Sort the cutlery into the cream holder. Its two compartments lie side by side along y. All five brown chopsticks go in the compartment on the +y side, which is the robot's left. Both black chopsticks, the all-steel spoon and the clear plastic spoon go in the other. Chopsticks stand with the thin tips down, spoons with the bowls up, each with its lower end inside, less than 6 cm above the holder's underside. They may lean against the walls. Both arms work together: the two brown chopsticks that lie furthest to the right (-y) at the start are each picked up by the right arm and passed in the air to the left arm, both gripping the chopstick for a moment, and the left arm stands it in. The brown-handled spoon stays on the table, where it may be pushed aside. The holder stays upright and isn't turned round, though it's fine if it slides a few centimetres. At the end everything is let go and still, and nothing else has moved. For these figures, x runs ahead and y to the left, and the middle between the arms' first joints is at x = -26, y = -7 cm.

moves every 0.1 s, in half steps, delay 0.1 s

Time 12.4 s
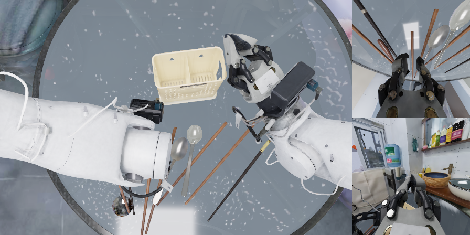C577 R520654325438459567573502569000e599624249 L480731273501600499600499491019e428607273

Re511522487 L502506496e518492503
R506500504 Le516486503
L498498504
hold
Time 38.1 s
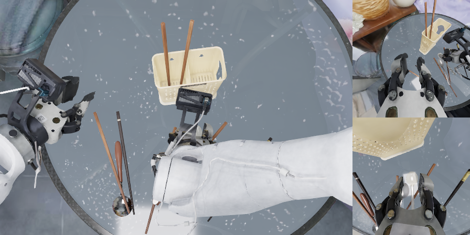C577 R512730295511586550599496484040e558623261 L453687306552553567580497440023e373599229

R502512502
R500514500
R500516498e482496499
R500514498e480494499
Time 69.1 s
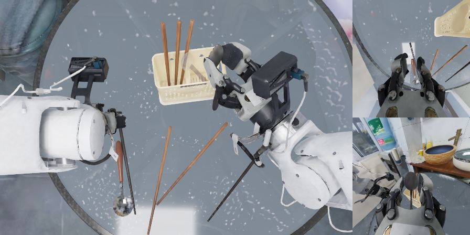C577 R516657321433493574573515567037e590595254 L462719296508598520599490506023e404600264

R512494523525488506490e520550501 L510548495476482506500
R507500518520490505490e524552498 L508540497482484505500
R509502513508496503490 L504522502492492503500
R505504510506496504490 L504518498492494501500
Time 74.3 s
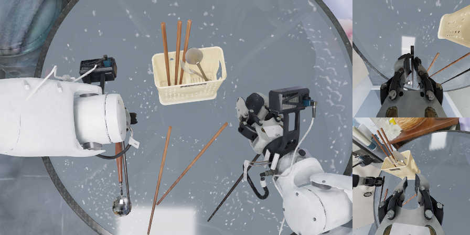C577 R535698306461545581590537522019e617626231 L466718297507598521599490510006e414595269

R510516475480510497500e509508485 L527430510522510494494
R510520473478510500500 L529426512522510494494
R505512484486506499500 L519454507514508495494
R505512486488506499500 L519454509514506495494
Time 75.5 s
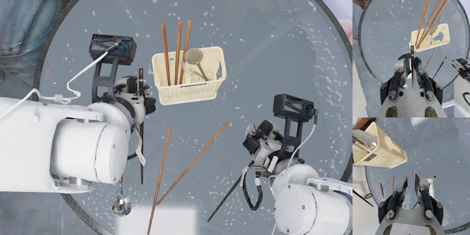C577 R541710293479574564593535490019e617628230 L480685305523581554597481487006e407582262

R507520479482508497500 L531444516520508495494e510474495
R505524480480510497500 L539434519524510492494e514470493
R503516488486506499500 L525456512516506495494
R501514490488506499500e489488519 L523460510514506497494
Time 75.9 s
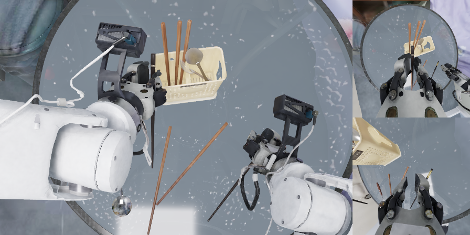C577 R543714289484582556593532480019e616628231 L486675309529572563596479480006e408578261

R507522483482510497500e486486525 L533446516520508495494
R507524483480510495500 L542434521526510494494
R505514492488506497500 L527460510516506497494
R501514492486506497500 L527462510516506495494
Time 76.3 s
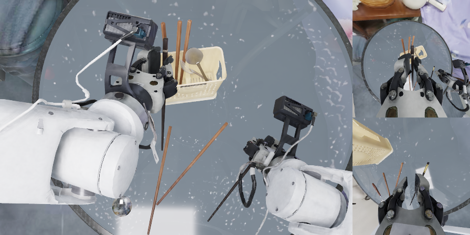C577 R544718285489588546591527470019e614627235 L492665313535562570594479472006e410576261

R505524484478510498500e482486527 L535450518524508492494
R503522486480510497500e480480531 L537448519524508492494
R509522491479510493500 L535452520526508494494e523494506
R507526489478512496500 L536454522528508494494e525496508
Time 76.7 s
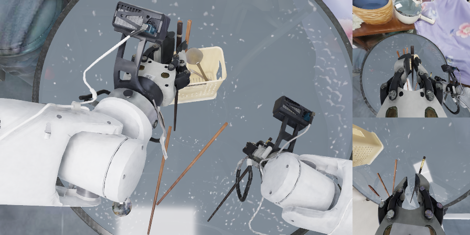C577 R546722281494595531589519459019e611626239 L499655317541547578591480464006e412576262

R504522494482510497500 L527466516522506494494
R503520492480508497500e472478532 L521474517520506495494
R501520492480508497500e469470538 L521480515520506495494
R506514502486506495500 L517486513518504497494
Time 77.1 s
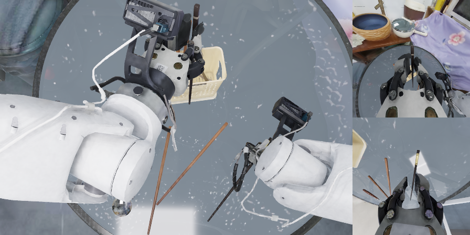C577 R546727278498599516586510449019e606624244 L505647322547531583588484456006e416577264

R504514498488506495500 L513492509514504497494
R504508498494504496500e479478521 L506498506508502497494
R500508498494504498500e476470526 L505502508508502497494
R504508500490504497500 L507500510512504497494
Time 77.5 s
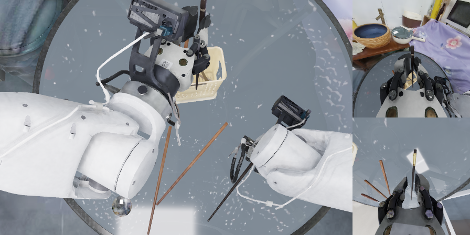C577 R546729277499599510584506446019e602621247 L506646324549524584587485453006e418579265

R504512502488504497500 L505502512512502497494
R504512498488506497500 L505504512512502497494
R502512496488506497500e466476526 L507504510514504497494
R500510498490504499500e464466527 L505504508510502499494
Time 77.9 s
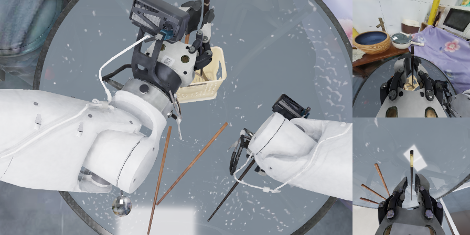C577 R546731276500600500581500441019e599619250 L508645326552514584586488450006e419581267

R507502508 L500506504
R506500504
hold
hold
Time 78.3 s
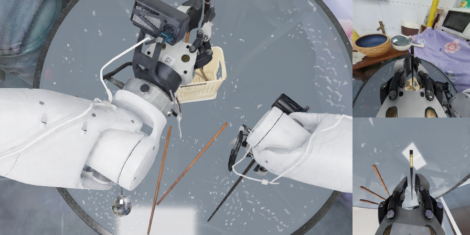C577 R547731277502600499581498441019e595617253 L508646327552513585586489449006e420583268

hold
R500508498
R500516500
R502522498
R502524498e477492514
R502518496e473486516
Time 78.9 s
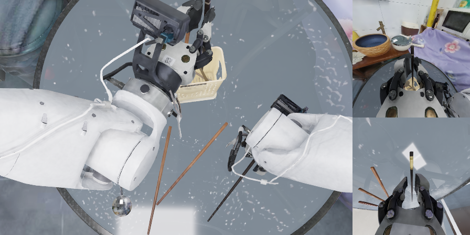C577 R546735276501600499581499441019e593617254 L508646327552513585586489449006e420583268

R506510502
R504508502
R500508500
R500508498e484492507
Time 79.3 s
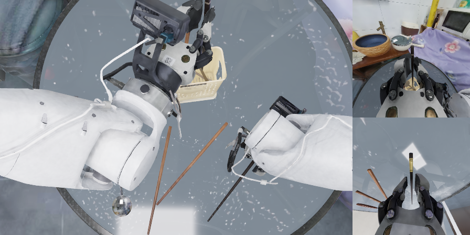C577 R547737277501600499581498441019e590615256 L508646327552513585586489449006e420583268

R500506498e483488509
R504502500502498498481
R504502500500500498481
R502500498500500500492
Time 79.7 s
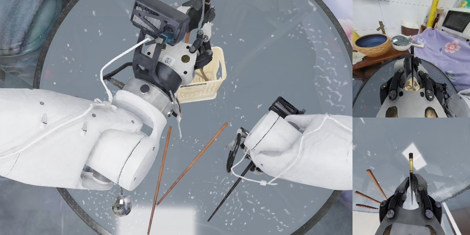C577 R547737277502600500581498441006e589614256 L508646327552513585586489449006e420583268

R502500498500500500494
R502488498500500500494e492480505 L500526500
R502476498500500498494e494470504 L500554500
R500464504508490499494 L500576498
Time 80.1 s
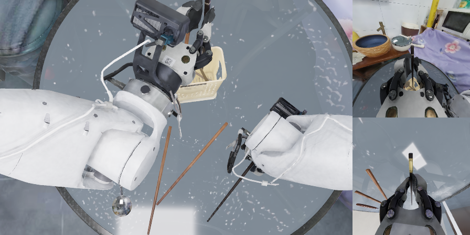C577 R547735277502600500580498441006e589611256 L508651327552512585586489449006e421587269

R498458504516484503494 L500578498
R500458504518484503494 L500576498e505566512
R498454506518482503494 L500576498e501568508
R495448508520480505494 L498576500
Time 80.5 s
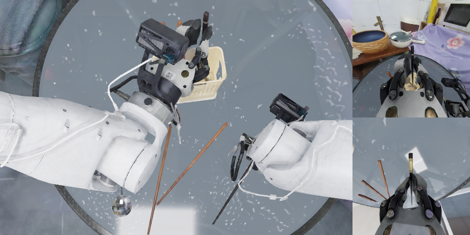C577 R546726279498599514588508453006e593604254 L508667327552512585586490449006e425600272

R497454508518484505494 L500564500
R495448512520482505494 L502556498
R491436517524478504494 L502548498e498546498
R493452513516486503494e527480480 L500532498e492534497
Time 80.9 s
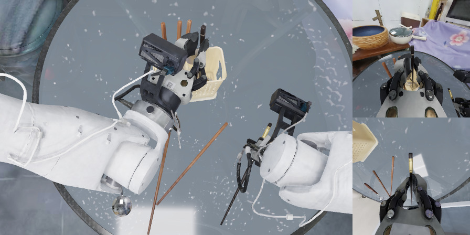C577 R544715283492596528593517468006e598597250 L508678326552513584585490449006e426608273

R493452513514486503494e529484478 L496518502
R485440519521482507494 L500508502
R487448517518486505494 L502506500
R489450517516486505494 L504502500498502498514
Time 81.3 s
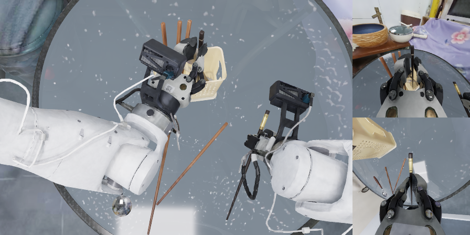C577 R542706287486592538595523479006e602593246 L507680327551513585586490450006e425611272

R485440521520480505494 L504498500498502498511
R487446521518484505494 L500498500500500500508
R487448519518486505494e522486476 Le490508497
R486440523520484505494e524486472 Le490508497
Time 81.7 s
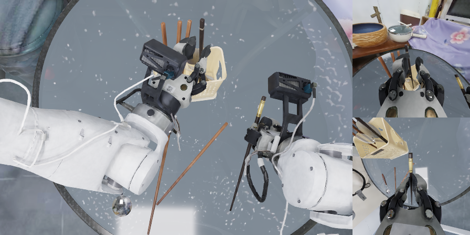C577 R539694292477584549596528497006e605587242 L508680327552513584585490449015e425612272

R485446521518486505494
R482444525520486505494 L495500488490496503500
R480440525521482507494 L490500479480494507500
R484446523518484505494 L494494478482496507500
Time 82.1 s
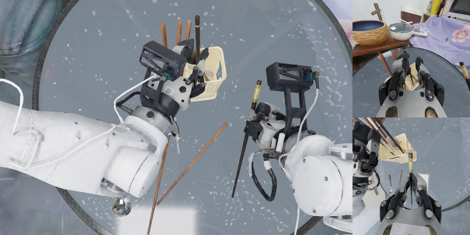C577 R534684297468576556594532512006e608585238 L506681324549521584587488452015e423611272

R488448527520486505494 L490502473482494507500
R480442529523484506494e517498481 L483516463477492510500
R486452525518488505494e517502483 L488514465478494508500
R482450529518486505494 L487520463478494508500
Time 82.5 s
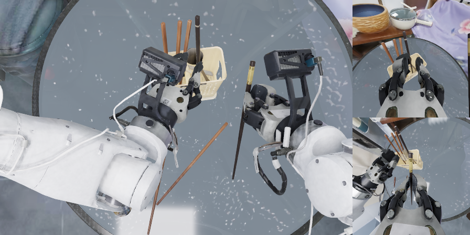C577 R531673303459567562591532526006e610582234 L503684317543536583590488458015e420607271

R478442534523482506494 L483536455475492512500
R486452529520488505494 L487530463478494508500
R490462527518490505494 L489534463480496505500e514488505
R484460529520486505494 L483548459477494510500e523488506
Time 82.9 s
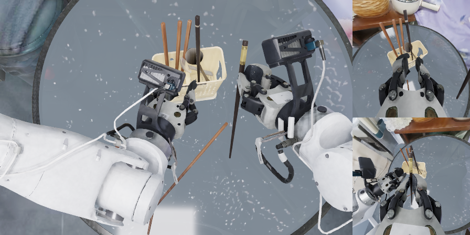C577 R526663309449555566586531541006e611582233 L499691309536552577593487465015e420606271

R486462531520488505494e508512499 L487544459479496512500
R486466529520488505494e506516502 L487546461479496510500
R484468529521488507494 L487554459477496510500
R486470529520488505494 L487556459479496510500e530498506
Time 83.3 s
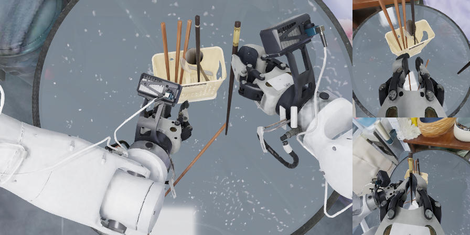C577 R522654317439541568579526555006e611584234 L495703298528569567595489471015e424606272

R484476527520486505494 L489558463479494510500e539496507
R484478527522486504494 L488560469479496510500
R488484527520488505494 L488556471479496510500
R488490527520488505494 L484562471477494512500
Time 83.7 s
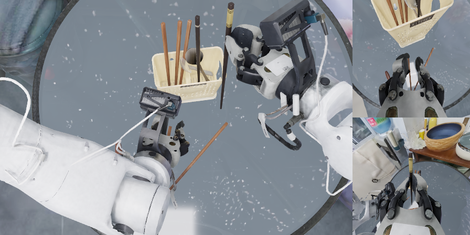C577 R518649323431528567572519566006e609586237 L492715291520580556597492476015e429607273

R488494525520488505494 L488558477477494510500e534502504
R489498521516488503494e495528518 L491550483480496507500e536496503
R493500515510492501494e499522510 L493530492488498507500
R497502512510496503494 L494526496490498507500
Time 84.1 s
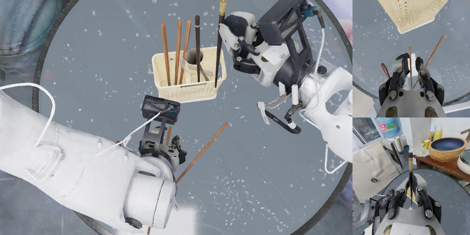C577 R516648327426519564567512573006e608590240 L491724287514588546598495480015e434608274

R497504510512494503494 L496526496490498505500
R495508508508494501494 L496526496490498505500
R497506508506496502494 L498520496490498505500e526492502
R496504506506496502494 L500516498492498503500e528488502
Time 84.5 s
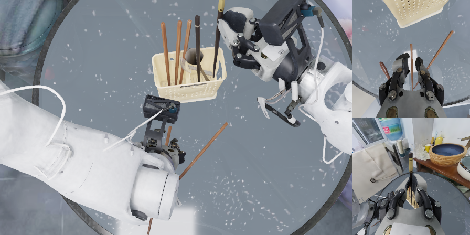C577 R515648328423514563564509576006e607592242 L490729286511591539598496482015e437608274

R496504506506496502494 L498512502496500502500
R496502506506496502494 L496512502496500502500
R496502504506496502494 L498514498494498502500
R496502504506498502494 L500512498494498502500
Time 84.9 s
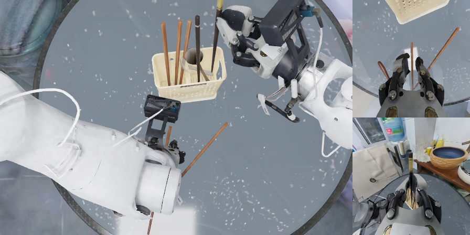C577 R515648330422511561562506578006e606594243 L489731286509593537598497482015e439608274

R498502502 L500508498
hold
Le510494499
Le510494499
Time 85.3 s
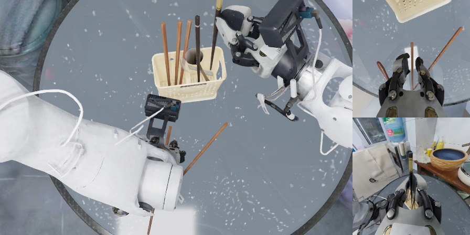C577 R515649330421510561562506579006e606595244 L489732285508593535599498483015e440608274

hold
hold
hold
R496526500
R494554500
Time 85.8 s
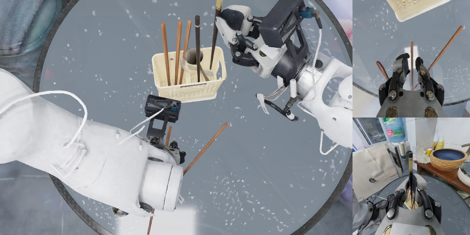C577 R514651330421509561562505579006e604597245 L489732286508593535598498483015e441608274

R496576498
R500580498500500500494
R500578498e493562513
R500580496e493564509 L500506500
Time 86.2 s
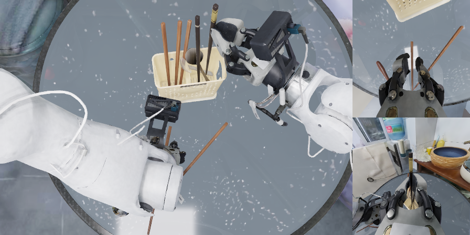C577 R513666330421509561561504579006e601606249 L489732286508593535599498483015e441608274

R502576500 L498514498e512506499
R502566500 L498518496e512508499
R500556498 L498518498
R500552498 L500520498
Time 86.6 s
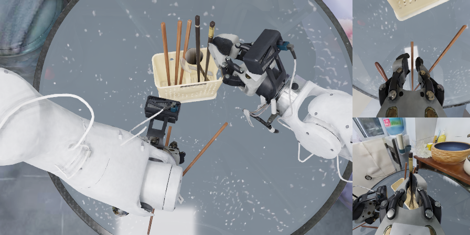C577 R514678330421508561562504578006e599615250 L489735286508593535599498483015e443609274

R500540498 L500518496
R500526498e500524498 L500514496
R500510498498500500514e504514496 L500510498
R502502500498500502511 L500508498
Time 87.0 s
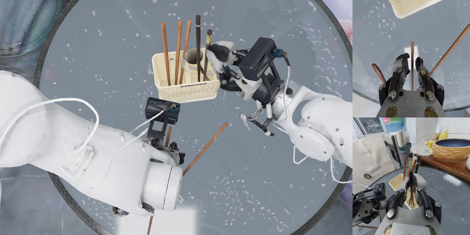C577 R513682330421509561562505579008e598619251 L489737286508593535599498483015e443611273

R502498500500500502508 L500508498
L500506498
R510500493488510497500 L500504498500502500484
R517500485476520496500 L500502498500502500484
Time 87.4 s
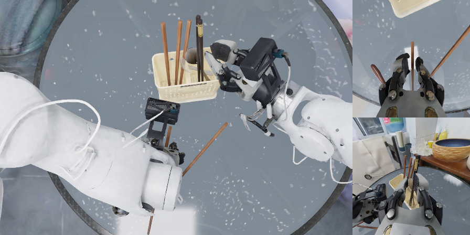C577 R515683329423512563564507576016e600618250 L489738286508593536598498483007e444612273

R514496475470522496500 L500502496500500500493
R510498471470522496500 L500500496500500500494
R506502468472522498500 L500490496498500500494
R501506464472524498500 L500478496498500500494
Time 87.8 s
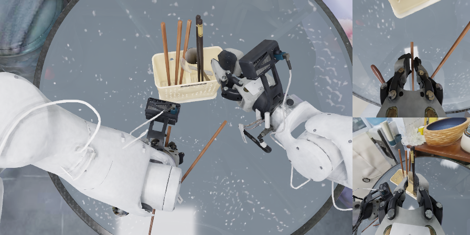C577 R519686323438531572579521558016e605614246 L489737285508593535598498482006e442609274

R499512460472522496500e519502485 L492452507508506497494
R495514458472520498500e515508487 L487434513518514493494
R496510472482514501500 L487454509512510493494e462472501
R492510472484510499500 L485456509510508493494e458474499
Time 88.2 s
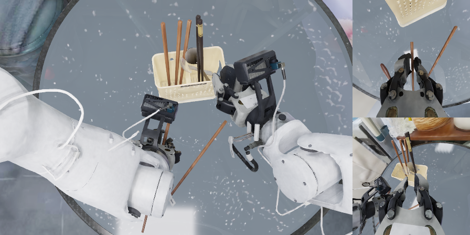C577 R519689316449544574586527543016e607614245 L487727288515589542597495475006e437602274

R496518472482514497500 L487440515515512491494
R492518467480514499500 L487428519517514491494
R490520465480514499500 L487430517517514491494
R488518467480514497500 L491428519517514491494
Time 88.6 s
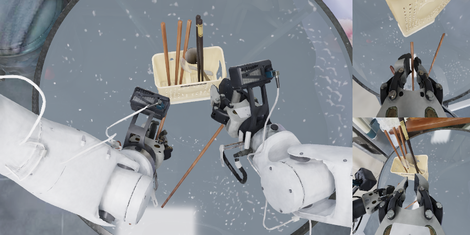C577 R519693309459556572591530528016e606616245 L485713292526582551593492465006e430595272

R488520465480514497500 L491428519517512491494e451458485
R490510479488508501500e496520500 L495454514512506493494e463478489
R490514477488508501500 L497458512510506493494
R494524470482514497500 L501440516513512489494
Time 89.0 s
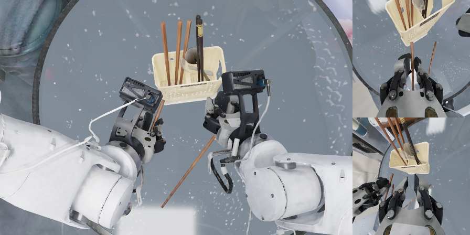C577 R519696305465563570593531518016e605619246 L485704294533577555590491458006e424588270

R485526463480514497500 L500426522517512487494
R486514477488508501500 L497454514512506493494
R488516479488508501500 L501456514512504493494e471484486
R492524472482512497500e475504516 L505442518515508489494e463480481
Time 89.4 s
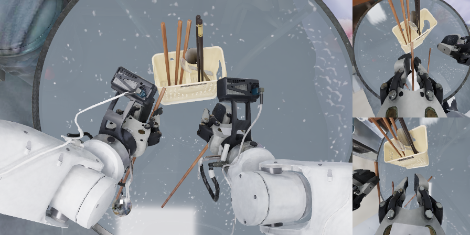C577 R517701298473572563595532504016e601624248 L486691299544567560586489450006e418581266

R486528465480514497500e469504522 L506428526517508487494
R491514483490508499500 L501456516512506493494
R491516483488508499500 L503456516512504493494
R492524476484514497500e473502516 L509442519515506487494
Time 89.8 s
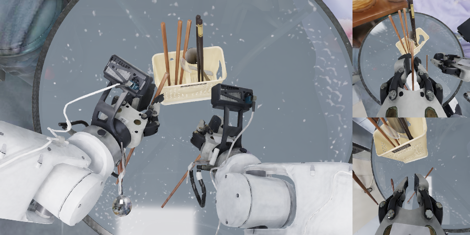C577 R516706292480580557595530493016e597625250 L487680303551557564583488445006e413577263

R486528469482514499500e465500520 L512428527519508485494e464486478
R493516482490508499500 L503458516511504491494e473494484
R495518484488510497500 L507458518511502491494
R492528474482514497500e465496518 L516440521517504487494
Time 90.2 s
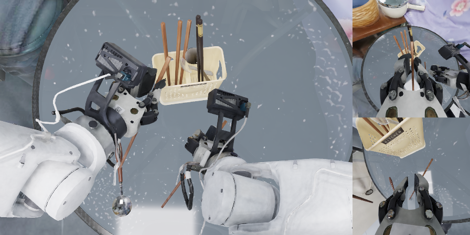C577 R515710288485585551595527483016e592626253 L489671307557548567580488441006e409575261

R486532471480514499500e460488523 L514432527521504484494
R490532477480514495500 L516432531523504482494e475510492
R492534476478518496500 L518432533523502482494e476520496
R490528479482516497500 L514448527519500485494
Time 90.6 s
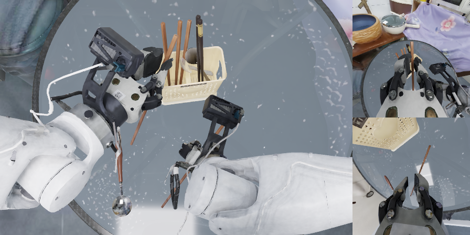C577 R513716281492592538592521467016e585626256 L493657313563530571577488437006e407576259

R488532479480516497500e457488517 L514454529523498484494
R488536477476518496500e451482519 L512456531525496484494
R495524490486512495500 L512470521517498487494
R497526492486514497500 L509480519517498489494
